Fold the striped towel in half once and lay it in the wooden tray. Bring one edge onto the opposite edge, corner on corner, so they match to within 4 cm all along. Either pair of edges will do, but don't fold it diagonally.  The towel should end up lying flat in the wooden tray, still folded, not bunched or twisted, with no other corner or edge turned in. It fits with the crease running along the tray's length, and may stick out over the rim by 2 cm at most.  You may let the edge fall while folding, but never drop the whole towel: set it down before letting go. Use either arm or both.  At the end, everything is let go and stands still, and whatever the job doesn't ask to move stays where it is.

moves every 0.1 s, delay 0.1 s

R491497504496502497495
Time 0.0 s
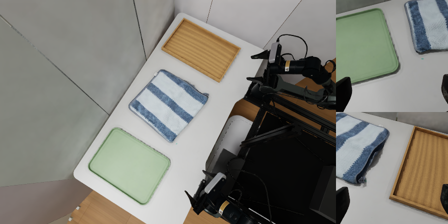C574 R590708365421555528525488596100 L520708241441562551570508571100

R483494507492504494495
R470491512488506492489
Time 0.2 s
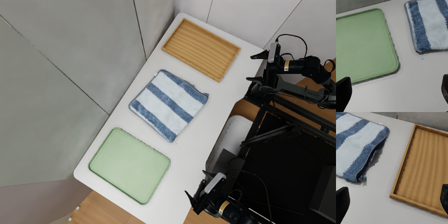C574 R588709365425560526526490596097 L520708241441562551570508571100

R462487514486508493490
R465489513489507495494
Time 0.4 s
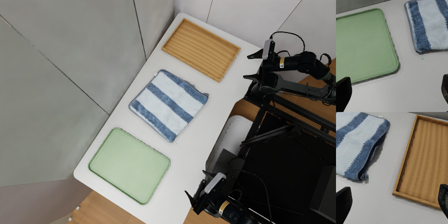C574 R585708367428565525529495596092 L520708241441562551570508571100

R464494512490507495490
R461498511491507494490
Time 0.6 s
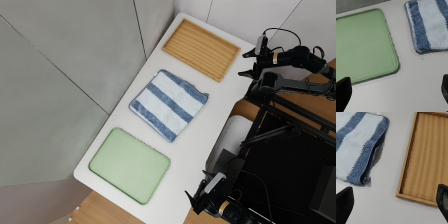C574 R579707369432570523532501595088 L520708241441562551570508571100

R457501512490508493493
R456505512492509493490
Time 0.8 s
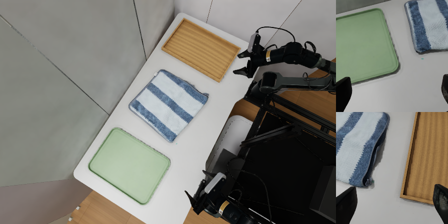C574 R574708370437575520536505593083 L520708241441562551570508571100

R456509512493508493491
R457512511493508493494
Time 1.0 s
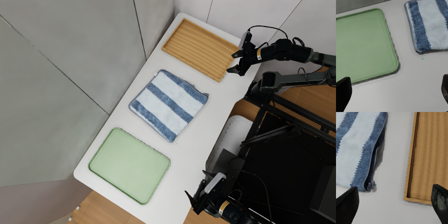C574 R567710372442579519541508591077 L520708241441562551570508571100

R468508508496505496500
R469511506496505497491
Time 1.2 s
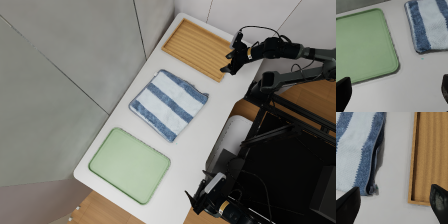C574 R560713373449584517546510588075 L520708241441562551570508571100

R467517506496505495491
R462519506496506495494
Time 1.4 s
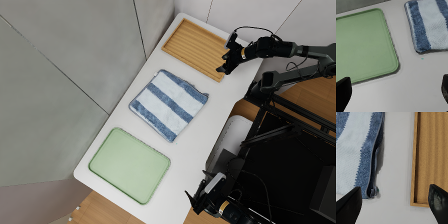C574 R557715374451585517548511587070 L520708241441562551570508571100

R470514505497504496500
R472518503498504497492
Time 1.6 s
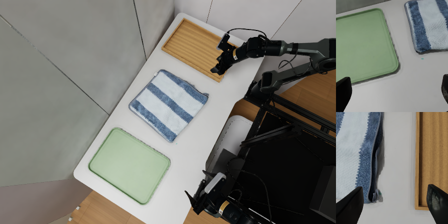C574 R551720375457589515552511584068 L520708241441562551570508571100

R471521503498504496492
R467527502497505495495
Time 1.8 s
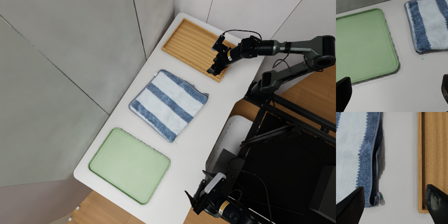C574 R548723375459590514554511584064 L520708241441562551570508571100

R474519502498504497500
R476521501498504497492
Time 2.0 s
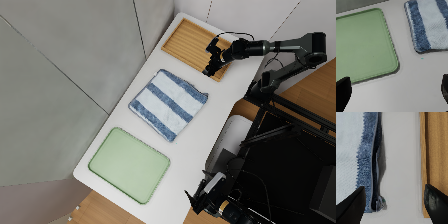C574 R544728375463592513557511582063 L520708241441562551570508571100

R476526500498504496492
R473532500497505495495
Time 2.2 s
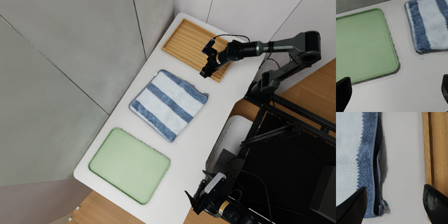C574 R541732375466593513559511580059 L520708241441562551570508571100

R479524500498503497500
R479524500499503497493
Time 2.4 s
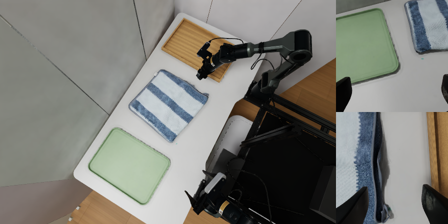C574 R538738375470595512562510578057 L520708241441562551570508571100

R479528499499503497493
R477534499498504496495
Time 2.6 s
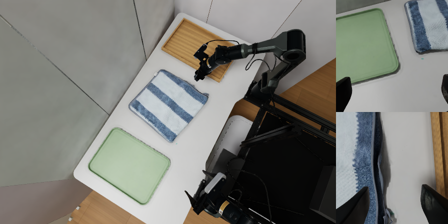C574 R535742374473596511563509577054 L520708241441562551570508571100

R481526499499503497500
R481522501
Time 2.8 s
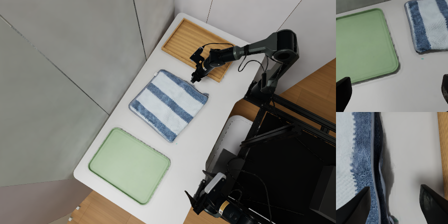C574 R532749374477597510566508575053 L520708241441562551570508571100

R482519501
R482519502
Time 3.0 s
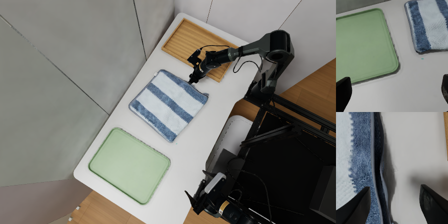C574 R531752374478597510567508574053 L520708241441562551570508571100

R483516502
R487509502
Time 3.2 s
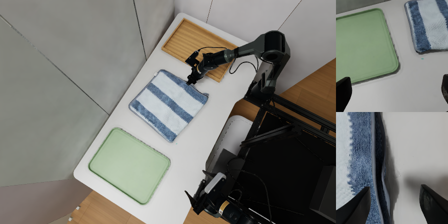C574 R529755374478597510567507574053 L520708241441562551570508571100

R488506502
R489506502
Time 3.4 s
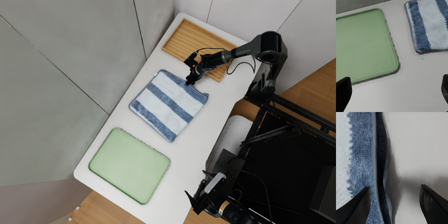C574 R528757374478597510567507574053 L520708241441562551570508571100

R489506502
R490506502
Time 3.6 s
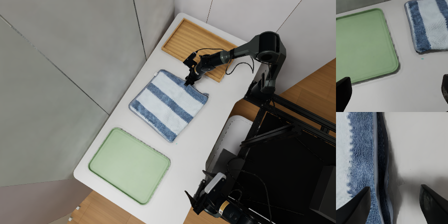C574 R527758374478597510567507574053 L520708241441562551570508571100

R490506502
R490506502
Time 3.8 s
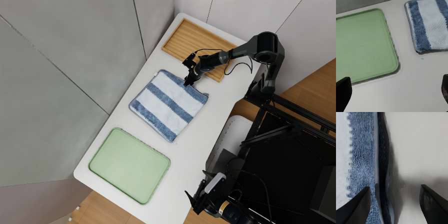C574 R526760375478597510567507574053 L520708241441562551570508571100

R490506502
R492503501
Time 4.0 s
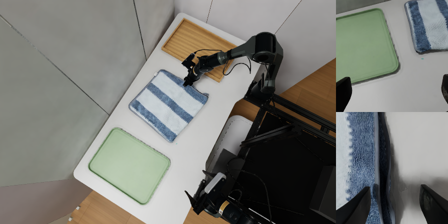C574 R525761375478597510567507574053 L520708241441562551570508571100

R493500501
R494499501
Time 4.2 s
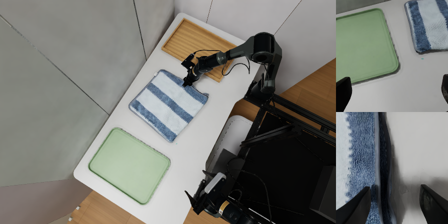C574 R525762375478597510567507574053 L520708241441562551570508571100

R495498501
R495499501
R495499501
R495499501
R495499501
R495499501
R496498501
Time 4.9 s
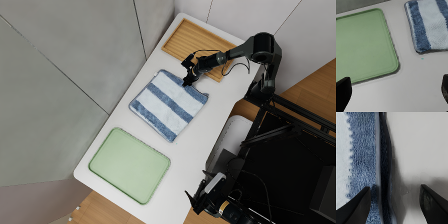C574 R524762375477597511566508574053 L520708241441562551570508571100

R498499500
hold
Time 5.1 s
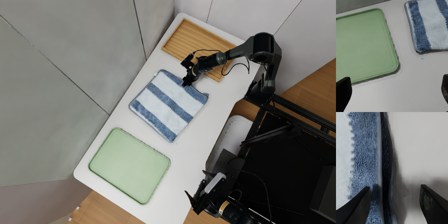C574 R523761375477597511566508575053 L520708241441562551570508571100

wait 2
R499502499
R498505498
R497506497
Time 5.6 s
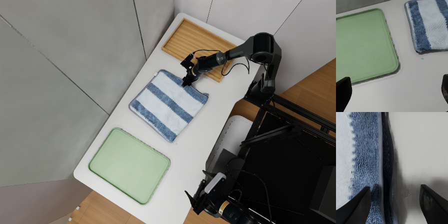C574 R523762375477597511566508575053 L520708241441562551570508571100

R497507497
R497507497
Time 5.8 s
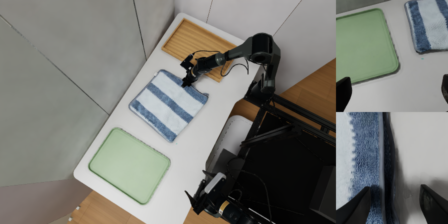C574 R523763374477597511566508575053 L520708241441562551570508571100

R497507498
R497507498
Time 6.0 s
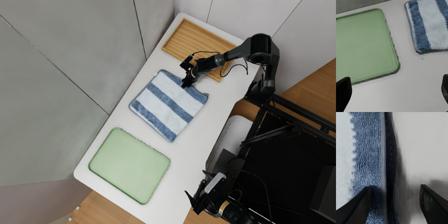C574 R522764374477597511566507575053 L520708241441562551570508571100

R498508499
R498506499
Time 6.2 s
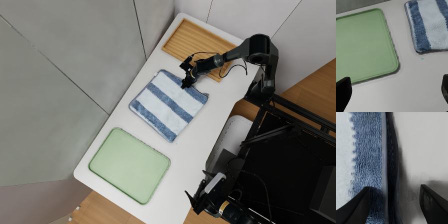C574 R522765374477597511566507575053 L520708241441562551570508571100

R499507499
R500508499
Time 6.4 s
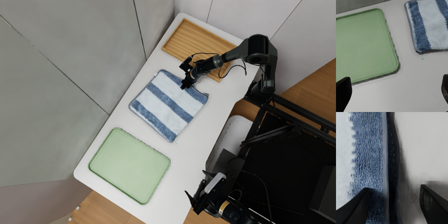C574 R522766374477597511566508575053 L520708241441562551570508571100

R500507500
R501508500
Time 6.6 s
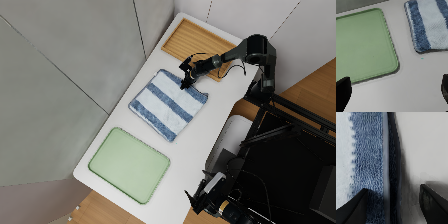C574 R521767373476596511566508575053 L520708241441562551570508571100

R502509500
R502509500
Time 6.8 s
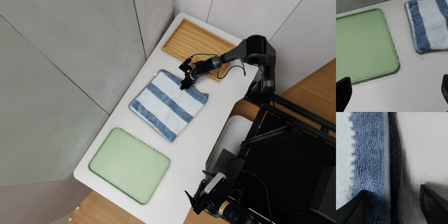C574 R521768373476596511566508575053 L520708241441562551570508571100

R503510500
R504512500
